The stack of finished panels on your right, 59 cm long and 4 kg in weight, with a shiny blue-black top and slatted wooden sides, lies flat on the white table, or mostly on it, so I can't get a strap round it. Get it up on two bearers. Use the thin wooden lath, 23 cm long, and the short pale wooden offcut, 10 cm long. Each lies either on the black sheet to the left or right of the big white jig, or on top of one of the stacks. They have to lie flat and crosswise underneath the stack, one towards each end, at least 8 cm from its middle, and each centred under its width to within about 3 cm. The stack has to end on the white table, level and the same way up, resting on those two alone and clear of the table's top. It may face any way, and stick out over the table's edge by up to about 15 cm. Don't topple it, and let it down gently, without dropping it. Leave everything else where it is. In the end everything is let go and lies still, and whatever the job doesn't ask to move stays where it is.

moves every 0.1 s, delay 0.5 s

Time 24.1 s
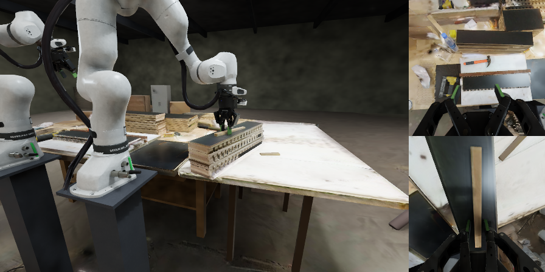C515 R525558460501600499572499430026e434426424 L294493544518588544594498466091e261449398

R525467500501511501490
R549464501500519502490
R572473502500527502490
R586486505500532502490
R594500507498534503490
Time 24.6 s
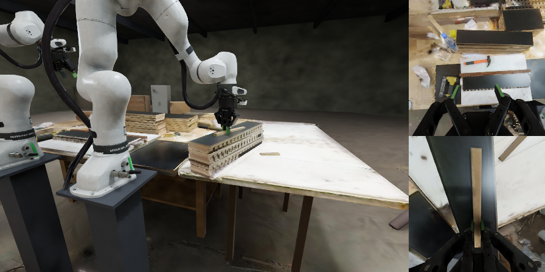C515 R526557460501600500572499430018e434426424 L294493544518588544594498466091e261449398

R597508509498535504490
R599511511497535504490
R599511512498535504490
R590519512498531503490
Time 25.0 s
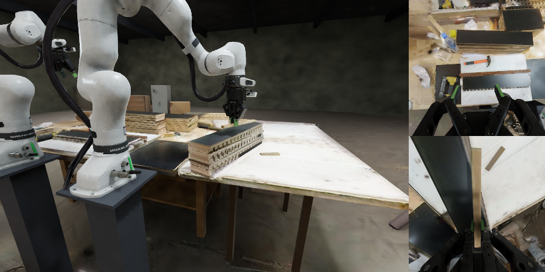C515 R541547461503600503557500418018e439429427 L294493544518588544594498466091e261449398

R580527512499528503490
R558543511499520503490
R539556511499514503490
R521564510500509503490
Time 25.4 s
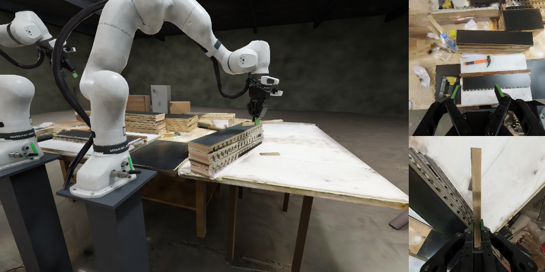C515 R568548462503600501526501404018e455441438 L294493544518588544594498466091e261449398

R510566510500506503490
R507561509501504502490
R506556508501504501490
R505546509502504501490
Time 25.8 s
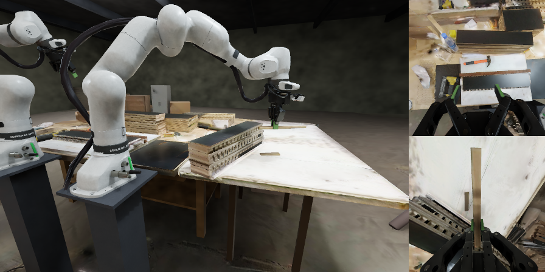C515 R587557462503600500505499400018e470457444 L294493544518588544594498466091e261449398

R505538511502504500490
R505531514502503500490
R504527517502503500490
R504518515502503501490
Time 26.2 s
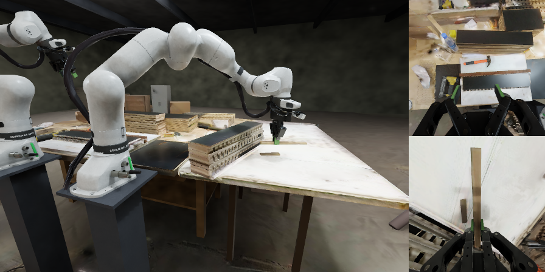C515 R588577463500600498503498400018e477469446 L294493544518588544594498466091e261449398

R503510511502504501490
R503504508502504501490
R503501506502504501490
R502500505502503501490
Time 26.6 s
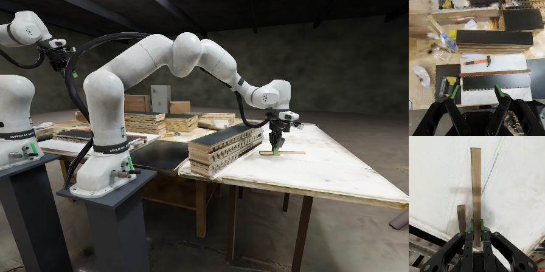C515 R588588465501600498503498400018e479475447 L294493544518588544594498466091e261449398

R501501505502503501490
R500502505502503501490
R499502505502503501490
R499502506502503501490
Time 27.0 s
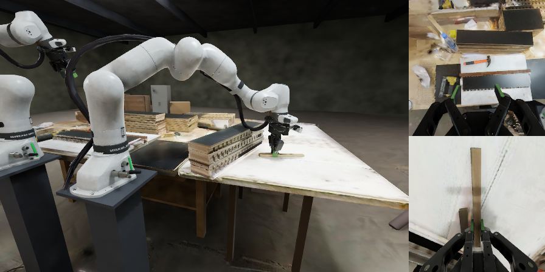C515 R589590466501600498503498400018e480478448 L294493544518588544594498466091e261449398

R499502505502503501490
R499502505502503501490
R499502505502503501490
R499502505502503501490
R499502505502503501490
R499502505502503501490
R500501503
R501501502
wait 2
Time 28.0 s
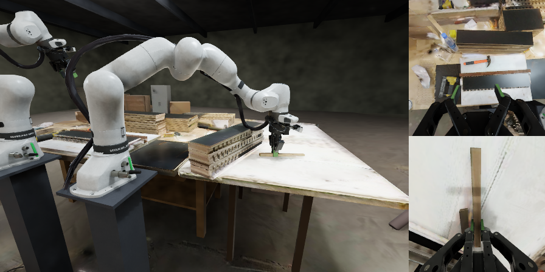C515 R589590467501600499502499400018e480478448 L294493544518588544594498466091e261449398

hold
hold
hold
hold
